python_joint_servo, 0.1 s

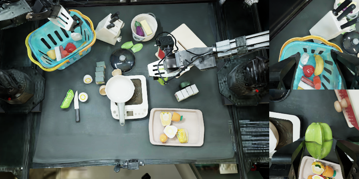R joints -1 -2 32 -11 50 88, 24 -121 100, 15 17 -98, 16 -98 -14, 46. L joints 38 -23 38 7 38 -13, 228 203 199, 42 -42 -80, -69 -73 2, 59. Camera -257 -11 935, 26 0 -97, -3 -100 0
right.servo_j([-0.009, -0.031, 0.555, -0.185, 0.871, 1.543])
right.gripper.move(0.046)
left.servo_j([0.668, -0.405, 0.671, 0.117, 0.662, -0.225])
left.gripper.move(0.059)

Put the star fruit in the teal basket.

right.servo_j([-0.070, -0.103, 0.550, -0.082, 0.749, 1.172])
right.gripper.move(0.000)
left.servo_j([0.609, -0.432, 0.609, 0.020, 0.609, -0.463])
left.gripper.move(0.061)
